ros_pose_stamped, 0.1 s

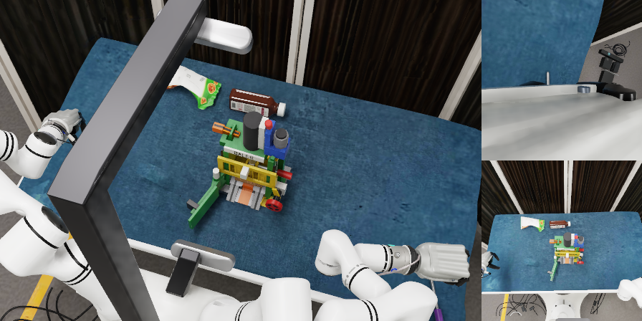R 333 -522 151, 43 -15 -89, 32 -90 30, 33, tips -14 74 140, -26 124 139, -27 81 80, -45 84 77, -63 89 72. L 359 386 159, -4 -44 -90, 88 41 -24, 47, tips 12 71 142, 25 134 141, 30 85 81, 49 88 78, 67 93 74. Camera -295 -242 1502, 47 16 -87, 31 -95 0
right_pose: {position: {x: 0.3335, y: -0.5217, z: 0.1507}, orientation: {x: 0.954, y: 0.191, z: 0.200, w: 0.117}}
right_gripper: {position: 0.0327}
right_thumb: {thumb_x: -0.0141, thumb_y: 0.0742, thumb_z: 0.1405}
right_index: {index_x: -0.0260, index_y: 0.1240, index_z: 0.1393}
right_middle: {middle_x: -0.0272, middle_y: 0.0806, middle_z: 0.0803}
right_ring: {ring_x: -0.0452, ring_y: 0.0841, ring_z: 0.0769}
right_little: {little_x: -0.0632, little_y: 0.0886, little_z: 0.0718}
left_pose: {position: {x: 0.3592, y: 0.3862, z: 0.1588}, orientation: {x: 0.503, y: 0.835, z: -0.201, w: 0.100}}
left_gripper: {position: 0.0472}
left_thumb: {thumb_x: 0.0118, thumb_y: 0.0710, thumb_z: 0.1419}
left_index: {index_x: 0.0248, index_y: 0.1337, index_z: 0.1412}
left_middle: {middle_x: 0.0304, middle_y: 0.0853, middle_z: 0.0811}
left_ring: {ring_x: 0.0488, ring_y: 0.0884, ring_z: 0.0785}
left_little: {little_x: 0.0665, little_y: 0.0932, little_z: 0.0740}

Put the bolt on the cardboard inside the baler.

right_pose: {position: {x: 0.3045, y: -0.5254, z: 0.1317}, orientation: {x: 0.952, y: 0.185, z: 0.212, w: 0.123}}
right_gripper: {position: 0.0318}
right_little: {little_x: -0.0632, little_y: 0.0886, little_z: 0.0717}
left_pose: {position: {x: 0.3593, y: 0.4097, z: 0.1721}, orientation: {x: 0.520, y: 0.832, z: -0.160, w: 0.109}}
left_gripper: {position: 0.0534}
left_thumb: {thumb_x: 0.0118, thumb_y: 0.0719, thumb_z: 0.1417}
left_index: {index_x: 0.0248, index_y: 0.1336, index_z: 0.1412}
left_ring: {ring_x: 0.0488, ring_y: 0.0884, ring_z: 0.0784}
